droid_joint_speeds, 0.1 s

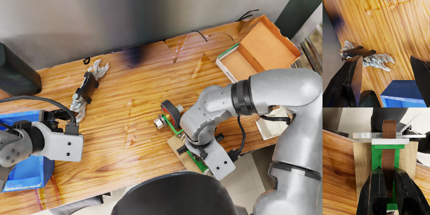R joints -99 -53 107 -20 -9 -37 58, 147 -103 47, -26 -9 -96, -33 94 0, 12. L joints -84 101 -79 -17 -20 -13 -50, 272 163 142, 31 -46 -83, -77 39 -50, 55. Camera 87 15 698, 30 -8 -95, -27 -96 0

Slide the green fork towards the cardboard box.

[0.03, -0.01, 0.01, 0.01, -0.02, 0.00, -0.02, 1.00, -0.01, 0.05, 0.00, 0.06, 0.08, -0.26, -0.05, 0.30]
